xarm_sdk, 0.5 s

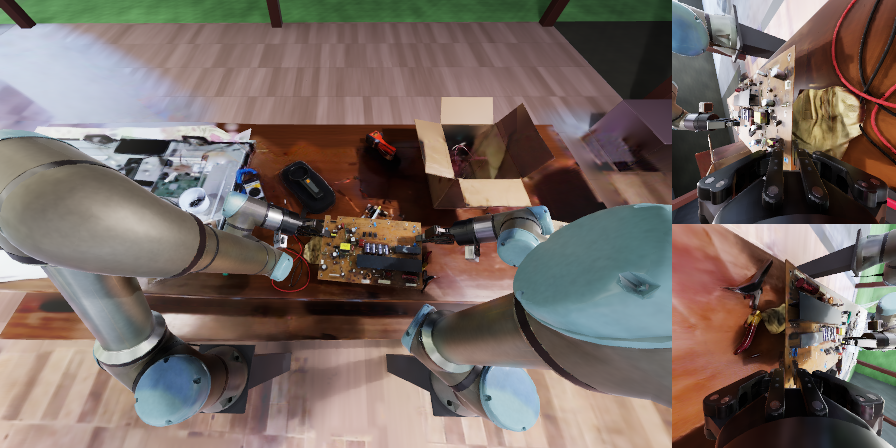R 400 -275 74, 16 70 -70, -4 71 70, 15. L 418 49 70, 1 -79 -61, 16 60 -78, 15. Camera 75 2 775, 48 1 -88, 1 -100 -1
right.set_servo_cartesian([399.9, -275.3, 73.8, 134.8, 8.1, 174.8])
right.set_gripper_position(141)
left.set_servo_cartesian([417.9, 49.4, 70.2, -127.8, 7.8, 174.7])
left.set_gripper_position(147)

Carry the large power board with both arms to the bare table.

right.set_servo_cartesian([399.8, -307.3, 73.9, 134.9, 8.2, 174.7])
right.set_gripper_position(0)
left.set_servo_cartesian([417.8, 18.3, 70.3, -127.8, 7.8, 174.9])
left.set_gripper_position(0)
